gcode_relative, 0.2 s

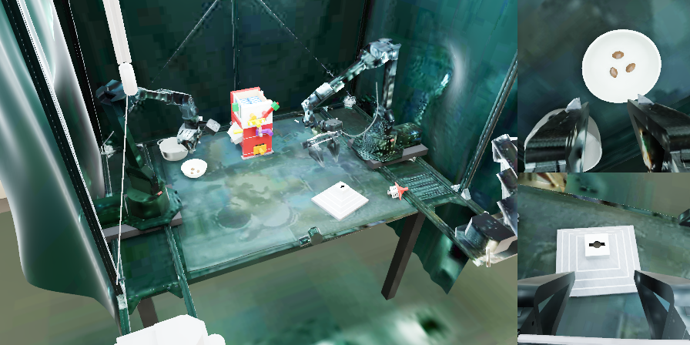R -125 -153 142, -70 -14 -70, -22 98 2, 54. L 188 265 108, 3 -3 -100, -81 59 -4, 36. Camera -1021 484 936, 73 -30 -62, -38 -93 0

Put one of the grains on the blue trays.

T1 G91 G1 X-8.1 Y-2.1 Z-13.9 A-0.5 B-0.2 C2.1 S55.1
T2 G91 G1 X-1.8 Y1.8 Z-8.8 A0.2 B0.2 C-0.5 S36.8
